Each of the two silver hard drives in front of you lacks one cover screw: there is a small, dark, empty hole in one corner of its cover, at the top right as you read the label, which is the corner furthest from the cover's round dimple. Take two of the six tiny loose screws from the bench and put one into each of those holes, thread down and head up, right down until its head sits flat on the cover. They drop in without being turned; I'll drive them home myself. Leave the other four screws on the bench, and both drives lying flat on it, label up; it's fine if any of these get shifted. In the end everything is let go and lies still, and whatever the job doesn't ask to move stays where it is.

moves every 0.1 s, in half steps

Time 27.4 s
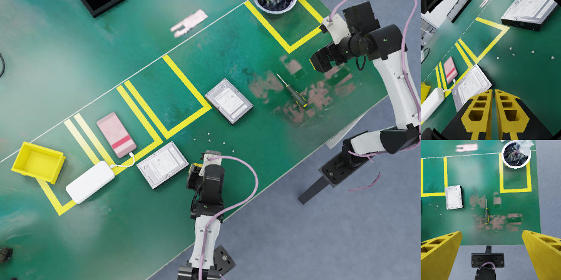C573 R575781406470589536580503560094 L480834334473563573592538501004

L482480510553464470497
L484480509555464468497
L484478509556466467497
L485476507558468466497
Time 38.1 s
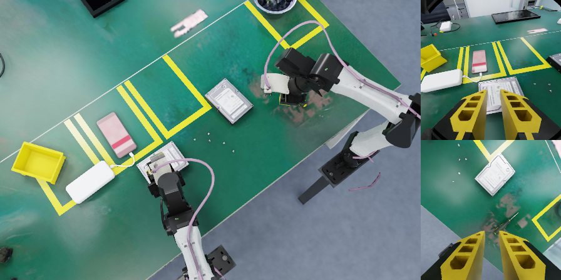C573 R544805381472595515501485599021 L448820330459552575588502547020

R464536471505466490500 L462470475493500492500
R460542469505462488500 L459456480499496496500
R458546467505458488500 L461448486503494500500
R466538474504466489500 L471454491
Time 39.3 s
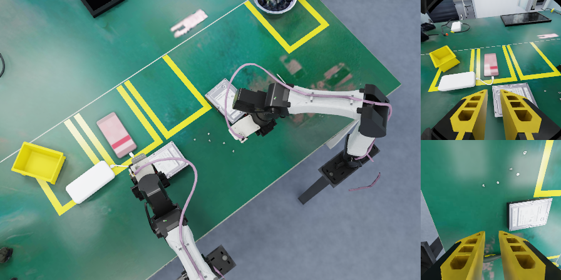C573 R523826363484599504436486576021 L438813327454552572585501553020

R449546465508444491500 L504488499
R453550467506442489500 L504488499
R456552467506442489500 L504488499
R461550470506444489500 L502486499
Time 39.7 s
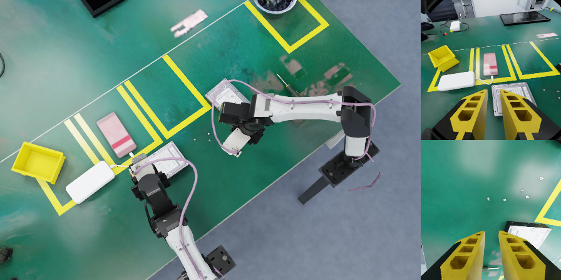C573 R516835358488599503417489555021 L439813327455553572585501552020

R472538477506458492500 L502490499
R479532482505464493500 L500494500
R483528486505468493500 L499494498
R483528486503470492500 L499494498
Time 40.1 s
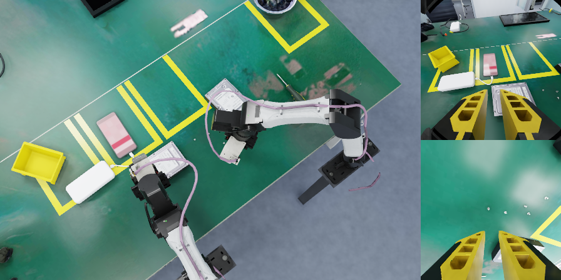C573 R512840355490599503409490540021 L439812327455553572585501552020

R487530485503474492500 L499494498
R494524487503480492500 L499494498
R498520489502484493500 L499494498
R496518490501486492500 L499494498
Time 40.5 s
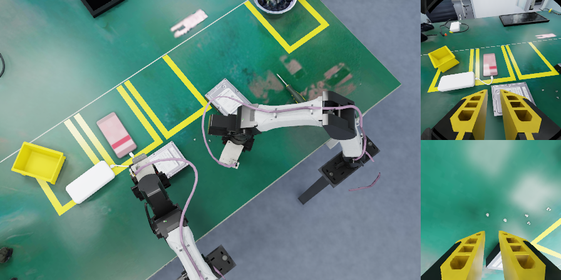C573 R510843354491600503406491532021 L439812327455552573586501552020

R496520490501488492500 L497494500
R498524489502490490500
R502524487502490490500
R505518490501492492500
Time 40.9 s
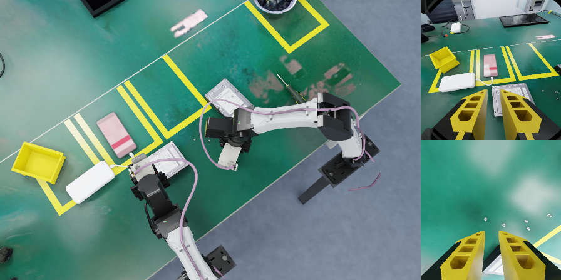C573 R508845353493600503404492528021 L439811327455552573585501552020

R505512493499494493500
R505506496500496494500
R505506496500496494500
R505508496500496494500
R505508496500498494500
R505508496500498494500
R507508496500498494500
R507508496499498493500
R507508496499498493500
R507508496499498493500
R507508496500498494500
R506508495500498494500
R507508496500498494500
R507508496499498493500
R507508496499498493500
R507508496499498493500
R507508496499498493500
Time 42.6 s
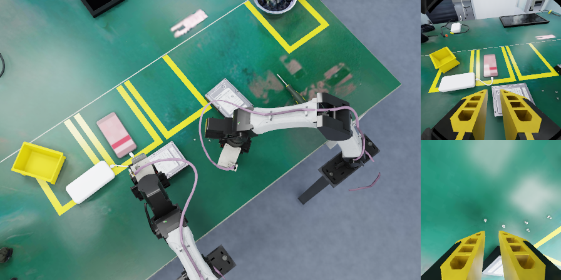C573 R508845353492600503404492527021 L439811327455552573585501552020

R507508496500498494500
R507508496500498494500
R509506495500498494500
R509506495500498494500
R509506495500498494500
R507506496500498494500
R509506495500498494500
R509506498500498494500
R509506498500498494500
R509506498500498494500
R510508494499494493500
R509510489501490492500
R510512484501486492500
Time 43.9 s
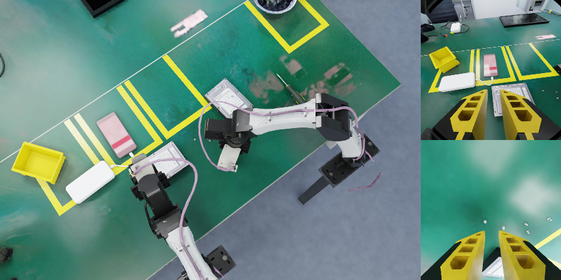C573 R508846352493600503403493525021 L439811327455552573585501552020

R508514482501486492500
R511516488501488492500
R512520495499494490500
R511518498499496490500
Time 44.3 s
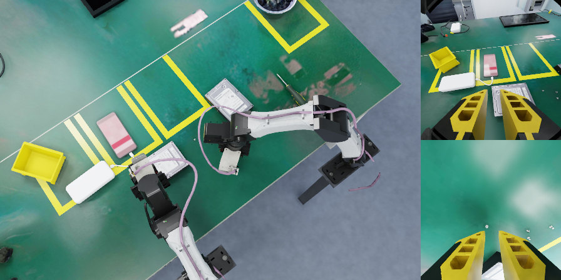C573 R508848350495600503402494521021 L439811327455552573585501552020

R511520498499498490500
R513520499499498490500
R511516498499498490500
R511516498501498492500
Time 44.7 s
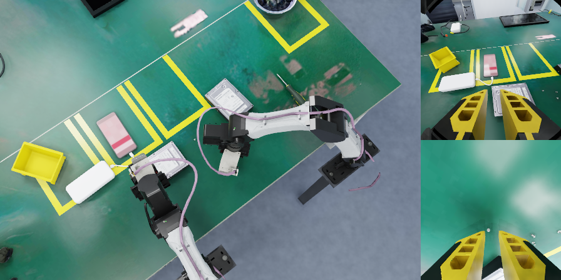C573 R509850350497600503402497520021 L439811327455552573585501552020

R511514498501498492500
R511514498501498492500
R511514498501498492500
R513516499501498492500
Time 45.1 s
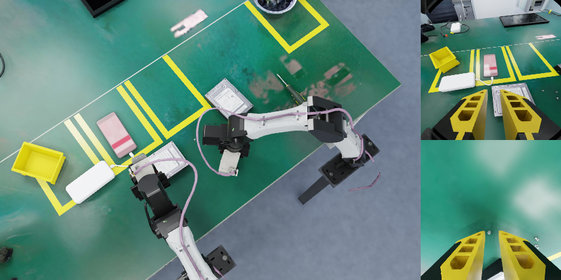C573 R509851350499600503402498520021 L439811327455552573585501552020

R511514498501498492500
R511514498501498492500
R514516498499498490500
R514516498501498492500
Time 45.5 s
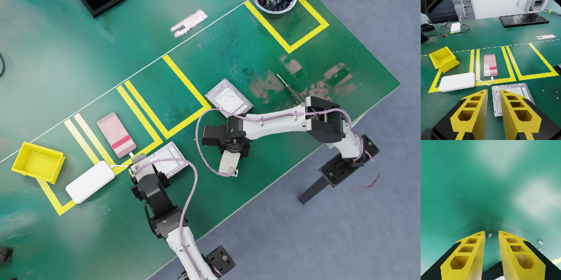C573 R510853350500600503402500520021 L439811327455552573585501552020

R513514497501498492500
R513514497501498492500
R514516498499498490500
R514518498499498490500
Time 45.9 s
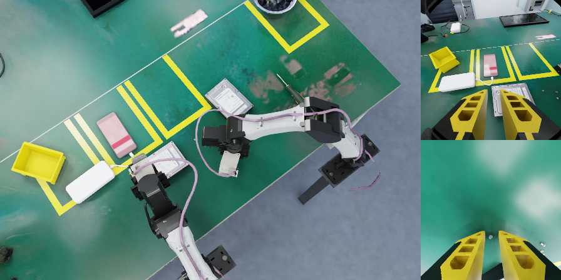C573 R510854350501600503402501520021 L439811327455552573585501552020

R500500500500500500500
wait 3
R498490494500498503500
R494478490500496506500
R494480490500496506500
R495480491500498506500
R497486497
R501490502500500500500
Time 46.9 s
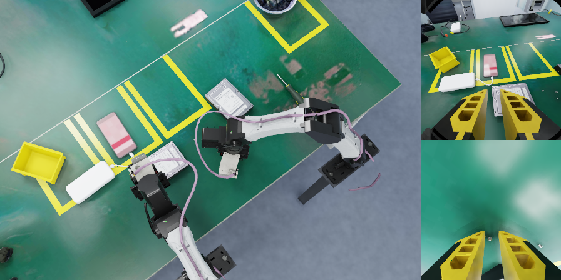C573 R509854349500600503402500519021 L439811327455552573585501552020

R504496505
R505500506500502497500
R505502506
R505500506
R505500503
R505500503
R505500503
R505500503
R505500503
R505500503
R505500503
R505500503
R505500503
R505500503
R504500502
R504500502
R504500502
R504500502
R504500502
R504500502
R504500502
R504500502
hold
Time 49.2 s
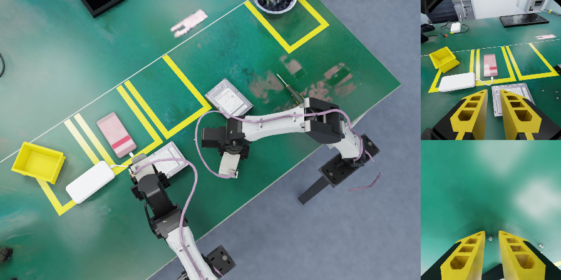C573 R509853349501600503402500519021 L439811327455552573585501552020

hold
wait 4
R498496501
R498492504500502503500
R497494503
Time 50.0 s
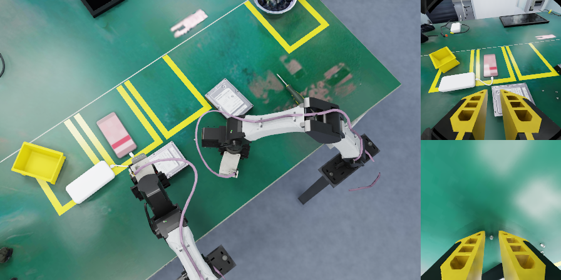C573 R510853350502600503402501520021 L439811327455552573585501552020

R497494503
R497498500
R499502498500500500500
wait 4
R499502498500500500479
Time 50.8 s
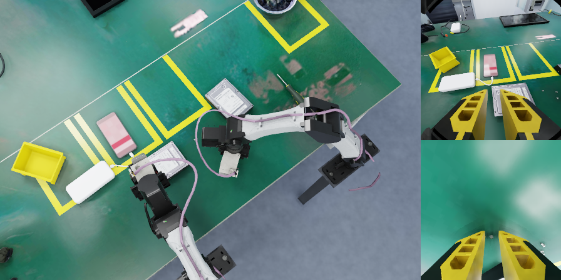C573 R510853350502600503402501520014 L439811327455552573585501552020

R499502498500500500479
R499502498500500500494
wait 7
R497488500500500506497
R493476501499500508497
R489456499499500514497
R484436500501498520497
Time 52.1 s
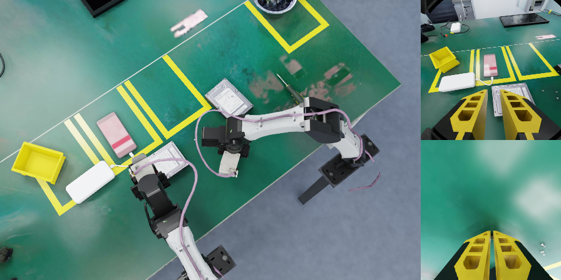C573 R510853350501600503402501520004 L439811327455552573585501552020

R477434501500508527497
R473436502499518533497
R477448504496530535497
R487460506496538535497
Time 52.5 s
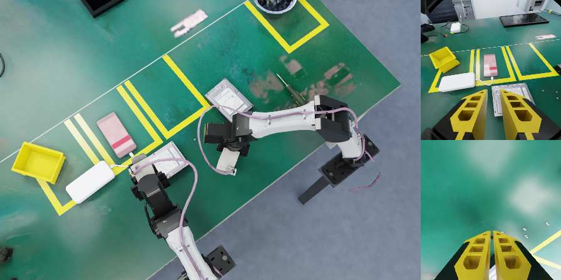C573 R507847350490599503405489528004 L439811327455552573585501552020

R491462511495542536497
R489456515493544541497
R487452519491544542497
R487452522490544543497
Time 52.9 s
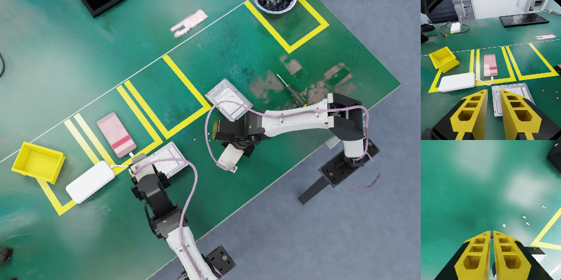C573 R509844352478597504414478547004 L439811327455552573585501552020

R487454522490544543497
R489454520488542545497
R487454522488542545497
R487452522487542546497
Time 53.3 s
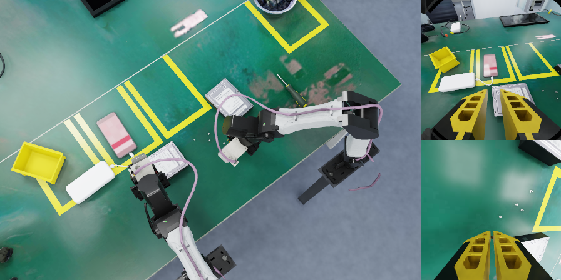C573 R510842355465593506430470564004 L439811327455552573585501552020

R484452524485542547497
R487454525485540547497
R487454527484540548497
R488452526485538550497
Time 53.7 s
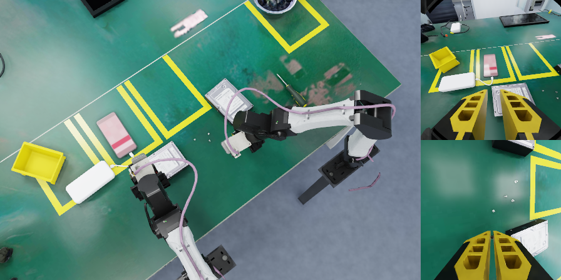C573 R512840358453588509449465579004 L439811327455552573585501552020

R485452526484538551497
R485450526482538553497
R484450527481536554497
R484448527481536554497
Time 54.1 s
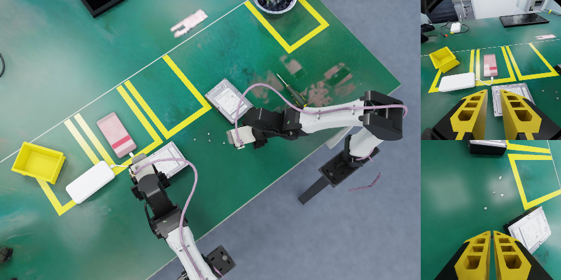C573 R514839362441580513471465589004 L439811327455552573585501552020

R484448527480534557497
R484446524479532558497
R485446526479532561497
R484442524479530561497
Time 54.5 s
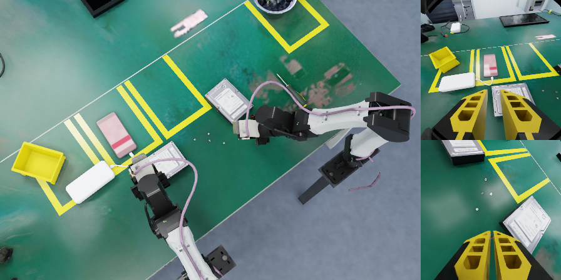C573 R515839365431570517494471595004 L439811327455552573585501552020

R481440524479528564497
R481438524477526565497
R483436523477526568497
R484434522478524569497
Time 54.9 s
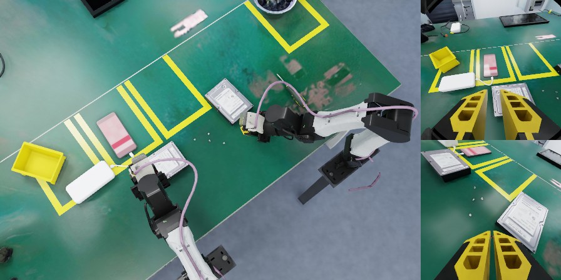C573 R516839369421558521513482598004 L439811327455552573585501552020

R487440519478522567497
R490450519479522564497
R493464514484516548497
R495466510492510536497
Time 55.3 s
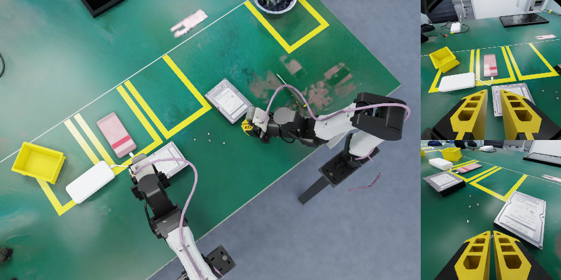C573 R517840371415546525526496597004 L439811327455552573585501552020

R494462508497506530497
R497466508500504524497
R500478506499504517497
R504486505501502513497
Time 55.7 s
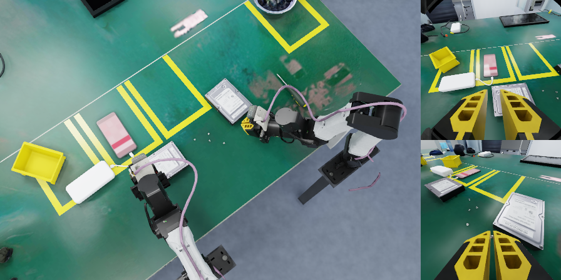C573 R517840371413543526528500596004 L439811327455552573585501552020

R504488502501502513497
R505486503502502511497
R503480503502502511497
R498474504502500514497
